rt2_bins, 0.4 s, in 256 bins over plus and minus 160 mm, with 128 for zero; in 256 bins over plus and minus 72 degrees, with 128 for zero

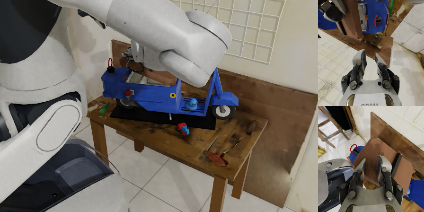R 347 26 259, 34 82 -45, 93 -38 1, 29. L 336 183 331, 22 -29 -93, -57 74 -37, 24. Camera -219 -780 684, 54 64 -55, 76 -65 0

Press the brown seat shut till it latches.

0 122 135 110 128 128 128 193 128 128 128 128 128 128 206
